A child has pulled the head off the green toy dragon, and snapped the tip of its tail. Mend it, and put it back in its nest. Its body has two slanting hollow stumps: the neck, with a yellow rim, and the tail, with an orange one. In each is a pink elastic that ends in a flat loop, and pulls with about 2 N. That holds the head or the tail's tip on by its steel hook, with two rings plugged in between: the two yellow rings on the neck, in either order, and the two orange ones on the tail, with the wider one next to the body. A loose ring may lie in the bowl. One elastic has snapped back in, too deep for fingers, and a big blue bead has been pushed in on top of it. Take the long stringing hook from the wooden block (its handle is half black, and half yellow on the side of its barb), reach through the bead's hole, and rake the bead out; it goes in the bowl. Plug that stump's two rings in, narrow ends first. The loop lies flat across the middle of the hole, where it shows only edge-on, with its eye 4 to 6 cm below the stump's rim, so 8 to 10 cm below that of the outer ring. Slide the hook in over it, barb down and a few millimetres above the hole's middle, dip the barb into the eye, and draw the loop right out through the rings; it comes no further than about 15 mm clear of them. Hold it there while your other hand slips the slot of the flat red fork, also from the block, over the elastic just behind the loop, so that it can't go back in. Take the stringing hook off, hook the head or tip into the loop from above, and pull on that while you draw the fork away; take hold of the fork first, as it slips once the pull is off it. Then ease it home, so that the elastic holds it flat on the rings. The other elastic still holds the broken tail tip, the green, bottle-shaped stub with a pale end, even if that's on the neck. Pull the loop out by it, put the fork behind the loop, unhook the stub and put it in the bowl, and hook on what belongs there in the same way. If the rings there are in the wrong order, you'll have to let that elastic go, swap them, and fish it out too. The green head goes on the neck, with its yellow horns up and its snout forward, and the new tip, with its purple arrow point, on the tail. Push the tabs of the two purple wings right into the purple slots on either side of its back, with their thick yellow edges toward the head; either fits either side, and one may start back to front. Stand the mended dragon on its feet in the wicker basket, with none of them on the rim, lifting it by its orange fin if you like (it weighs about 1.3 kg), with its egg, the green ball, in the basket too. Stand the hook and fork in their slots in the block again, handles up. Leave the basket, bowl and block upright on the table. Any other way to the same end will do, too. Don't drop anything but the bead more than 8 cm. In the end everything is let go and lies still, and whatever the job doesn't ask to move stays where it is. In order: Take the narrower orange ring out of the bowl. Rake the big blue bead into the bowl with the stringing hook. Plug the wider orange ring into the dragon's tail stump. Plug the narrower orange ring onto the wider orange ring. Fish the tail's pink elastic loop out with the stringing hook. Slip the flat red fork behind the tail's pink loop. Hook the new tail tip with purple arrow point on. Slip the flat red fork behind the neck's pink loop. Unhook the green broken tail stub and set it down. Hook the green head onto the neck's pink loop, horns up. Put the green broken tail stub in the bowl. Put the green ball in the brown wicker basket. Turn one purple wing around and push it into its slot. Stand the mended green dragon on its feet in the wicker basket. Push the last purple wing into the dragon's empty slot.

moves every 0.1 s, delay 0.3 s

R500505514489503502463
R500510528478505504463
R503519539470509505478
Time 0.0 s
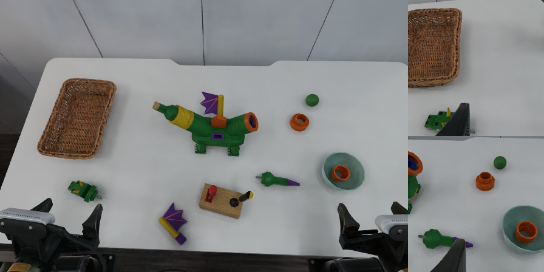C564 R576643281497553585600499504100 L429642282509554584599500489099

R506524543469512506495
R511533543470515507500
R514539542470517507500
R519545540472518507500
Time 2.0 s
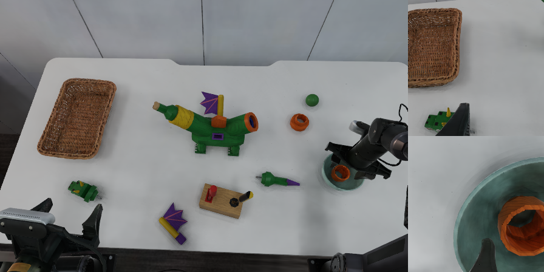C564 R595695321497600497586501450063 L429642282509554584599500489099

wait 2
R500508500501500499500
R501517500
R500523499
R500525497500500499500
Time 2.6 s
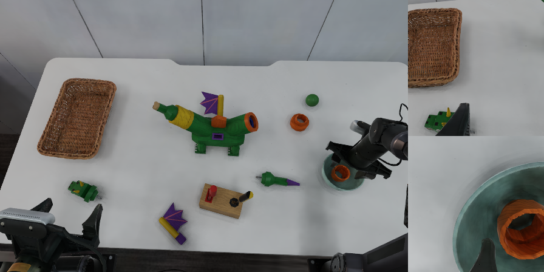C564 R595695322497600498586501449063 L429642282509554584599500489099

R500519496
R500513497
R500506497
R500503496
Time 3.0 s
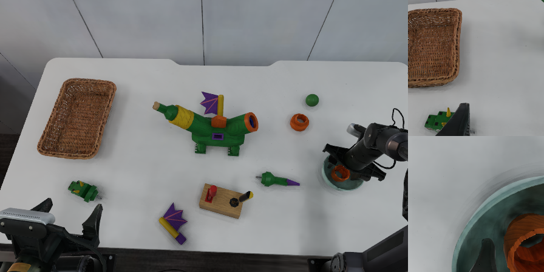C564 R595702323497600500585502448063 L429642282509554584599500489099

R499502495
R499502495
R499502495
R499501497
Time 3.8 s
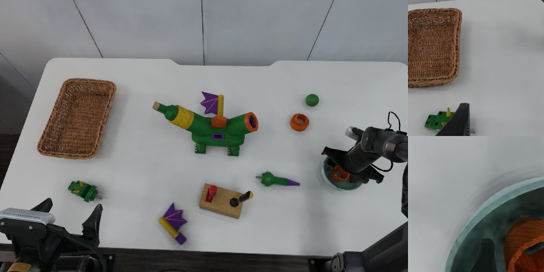C564 R595704322498600499585501448063 L429642282509554584599500489099

R500500500500500500460
R500500500500500500460
R500500500500500500460
R500499501500500500460
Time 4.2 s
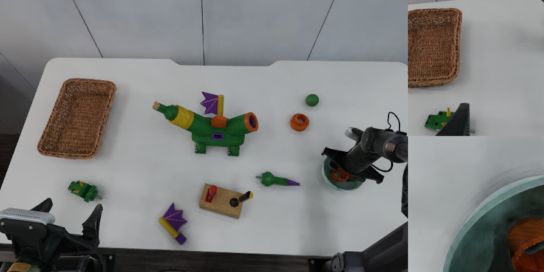C564 R595704321498600499585501448047 L429642282509554584599500489099

R500491501
R500482501
R500475501
R500472501
R499471501
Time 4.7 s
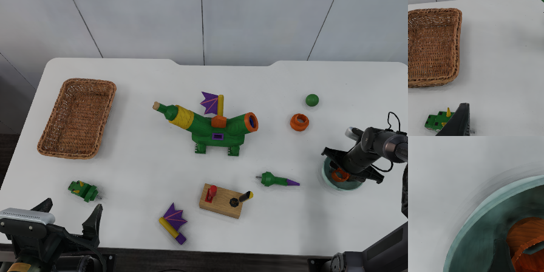C564 R595704321498600499585501448047 L429642282509554584599500489099

R499472501
R498470501
R498468501501499501490
R490470507502490501490
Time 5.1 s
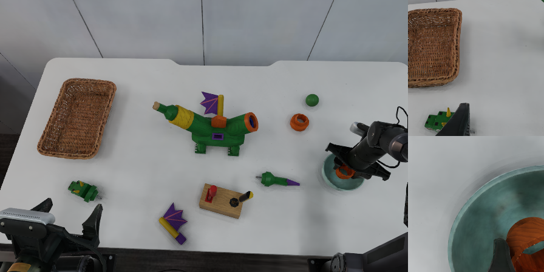C564 R595696321499600499585501448047 L429642282509554584599500489099

R482473513503480501490
R474482519503469500490
R471489523504463500490
R470494525504459500490
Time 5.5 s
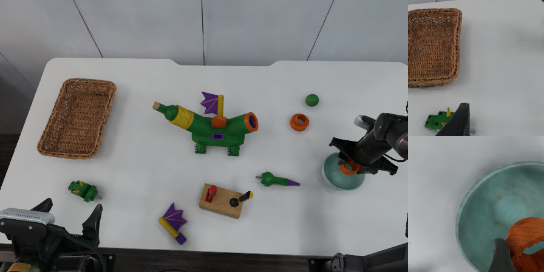C564 R594687323499600500588501453047 L429642282509554584599500489099

R471498526503458499490
R472502525502457499490
R473504526502457498490
R473507526502457498490
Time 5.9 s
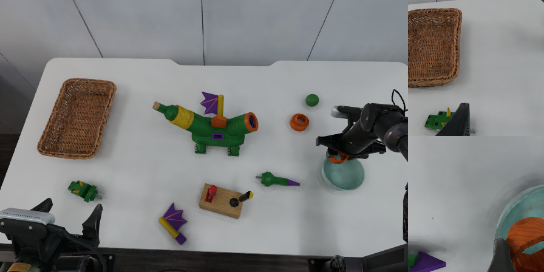C564 R585684329499600503600501492047 L429642282509554584599500489099

R473509526502457498490
R471513523501457498490
R469515522500457498490
R466519518499457498490
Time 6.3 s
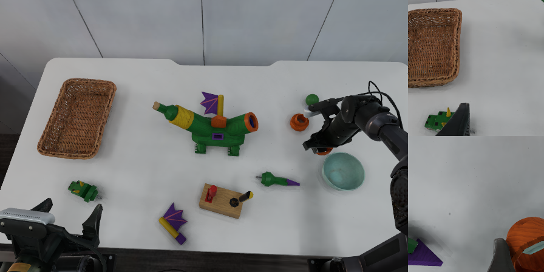C564 R576687335499600503592500540047 L429642282509554584599500489099

R463521515499457498490
R462525510498459498490
R462529506498462498490
R475528504499475499490
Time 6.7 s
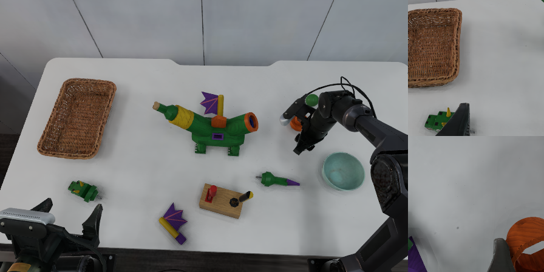C564 R566693340500600501562500578047 L429642282509554584599500489099

R488526504500487500490
R496515504501495500490
R500507503
R500502502
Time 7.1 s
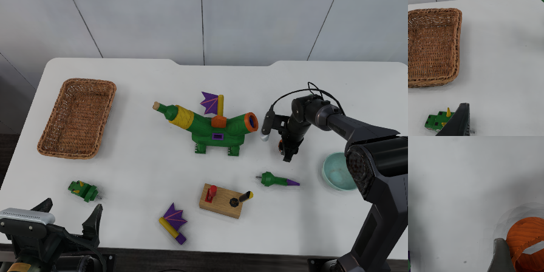C564 R555704340501600498528502596047 L429642282509554584599500489099

hold
R501501500500499500518
R501500500500499500518
R500500500500500500514
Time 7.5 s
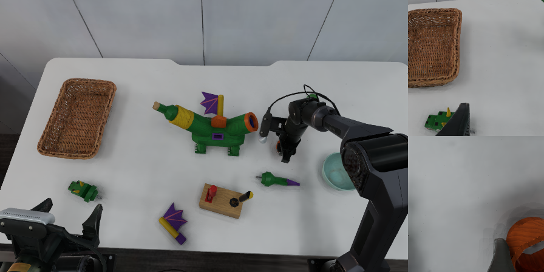C564 R555705341501600499527501596047 L429642282509554584599500489099

hold
hold
hold
R500485499
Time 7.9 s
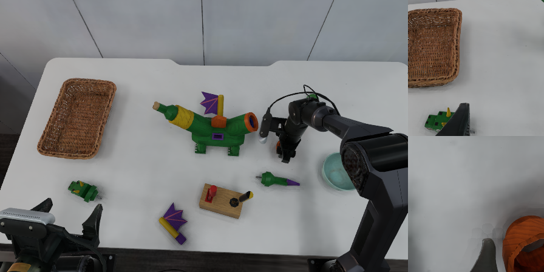C564 R555706341501600499526501597063 L429642282509554584599500489099

R500471499
R492452489506510499500
R484439480511520497500
R474435469518529500500
R471437463521532502500
R470442459523531509477
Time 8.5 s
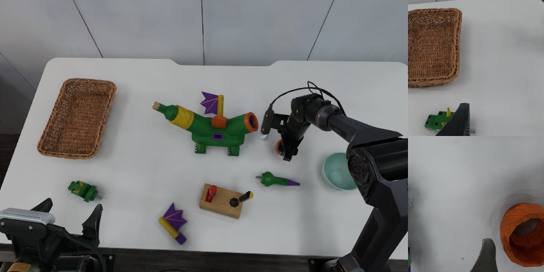C564 R553694339503600504533495594063 L429642282509554584599500489099

R469446459525530514477
R468453456524526520488
R468458454523523525500
R469468450518518530500
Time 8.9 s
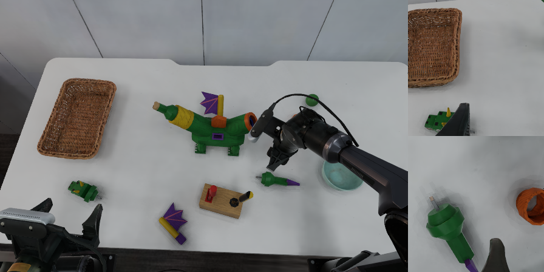C564 R544677327504597524559479578047 L429642282509554584599500489099

R470476447515515533500
R472489442508509535500
R474498438504504535500
R479509450500500529500
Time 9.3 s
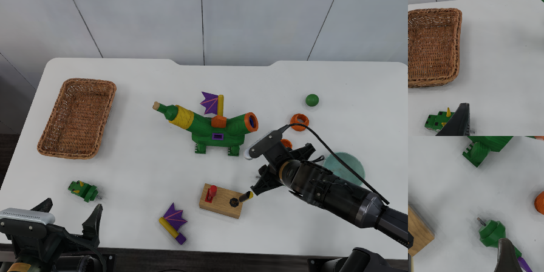C564 R533664307485586549582483554040 L429642282509554584599500489099

R482515465498499522500
R486516487498499513500
R487514501499500507500
R491507505500500503500
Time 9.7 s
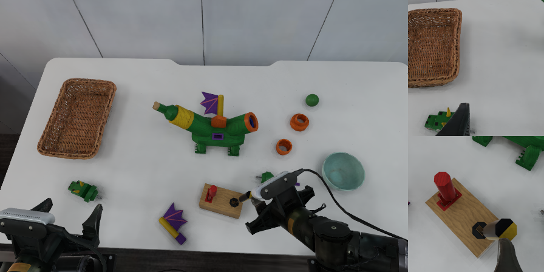C564 R526666289461576551585509552040 L429642282509554584599500489099

R495504504
R499501502
hold
hold
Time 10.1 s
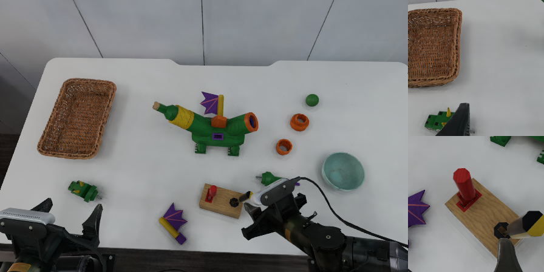C564 R523669289455573551584515553040 L429642282509554584599500489099

hold
R494510508500501500500
R489518516500502501500
R488518516
R489514512
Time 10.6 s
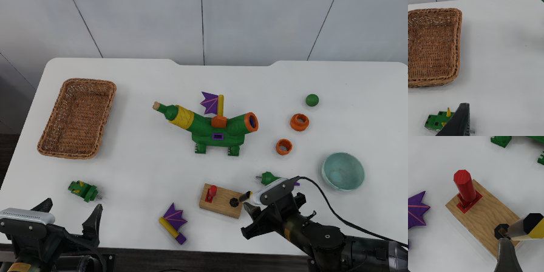C564 R523669290455573551584514553040 L429642282509554584599500489099

R493507506
R497503503
hold
hold
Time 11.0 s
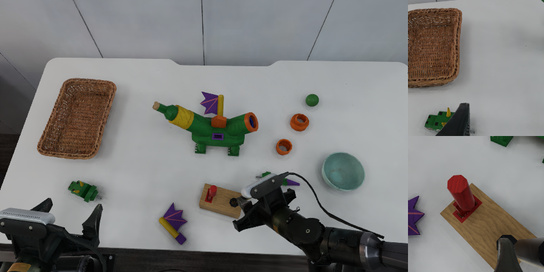C564 R519676294456574551584515551040 L429642282509554584599500489099

R501500501500501500460
R501500501500501500460
R501498501500501500477
R501497501500501500484
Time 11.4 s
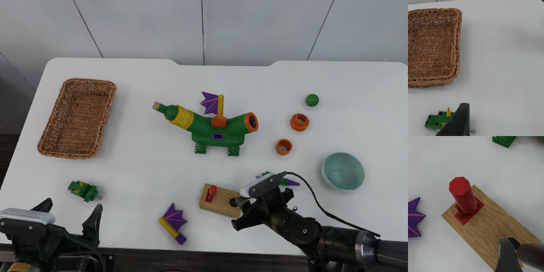C564 R519676294455574551584515552032 L429642282509554584599500489099

R501496501500501500484
R501495501500500500484
R501496501
R501496501
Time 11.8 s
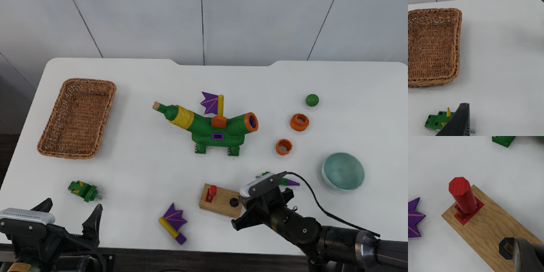C564 R519676294455574551584516551018 L429642282509554584599500489099

R500496501
R500496501
R500496502
R500496502
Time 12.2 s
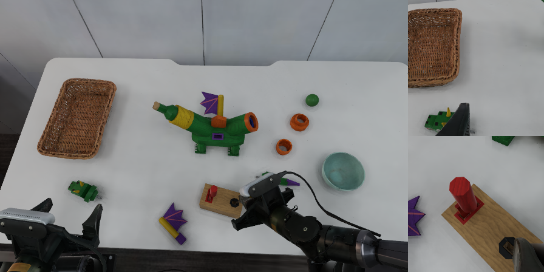C564 R519676294456574550584515552018 L429642282509554584599500489099

R500497501
R499498501
R499498501
R499499501
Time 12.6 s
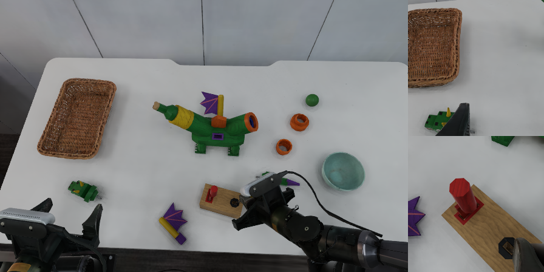C564 R519675294456574550584516552018 L429642282509554584599500489099

hold
hold
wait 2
R499491500
R499483499
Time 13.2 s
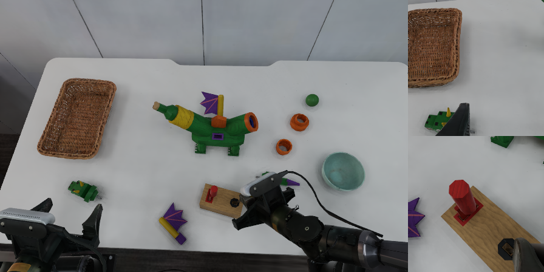C564 R519675295456574551584515551018 L429642282509554584599500489099

R499476499
R500474499
R500474498
R499475498
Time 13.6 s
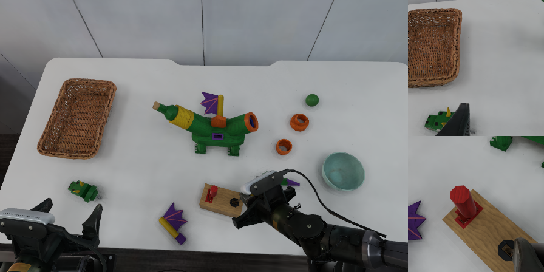C564 R519672295456574551585516550018 L429642282509554584599500489099

R499473497
R500471497
R509475511493510502490
R517481525487522504490
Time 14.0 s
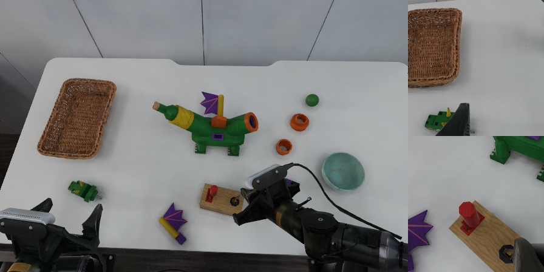C564 R519663296456573552585515550018 L429642282509554584599500489099

R525487536482531507490
R528492539480534508490
R530495540479534509490
R531495541479534511490
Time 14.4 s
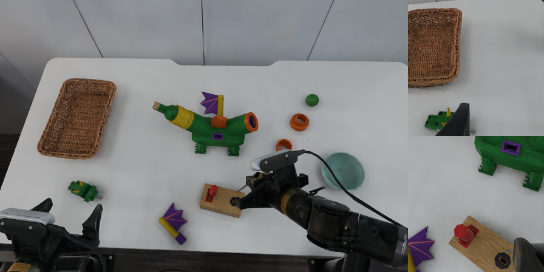C564 R523654302462576553592522534018 L429642282509554584599500489099

R533496543480534513490
R535496545481534515490
R539497547483533518490
R542497549484533520490
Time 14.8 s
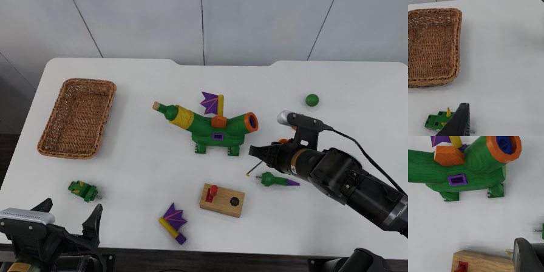C564 R534650317476584548593534487018 L429642282509554584599500489099

R546498551486531524490
R549498552487530526490
R538503545490524524490
R526507538493518521490
